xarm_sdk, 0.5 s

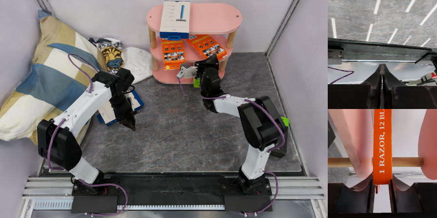R 506 -195 230, 100 -3 -3, 3 -1 100, 21. L 203 144 170, -9 -20 -98, 34 -93 16, 0. Camera -175 -3 944, 51 3 -86, 0 -100 -3
right.set_servo_cartesian([506.4, -194.6, 230.1, 91.6, -0.6, 88.3])
right.set_gripper_position(210)
left.set_servo_cartesian([202.6, 144.4, 169.9, 170.6, 8.6, 18.8])
left.set_gripper_position(0)

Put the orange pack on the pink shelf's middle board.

right.set_servo_cartesian([503.8, -194.3, 209.0, 92.4, 0.0, 88.3])
right.set_gripper_position(707)
left.set_servo_cartesian([202.6, 144.6, 169.8, 170.7, 8.5, 18.8])
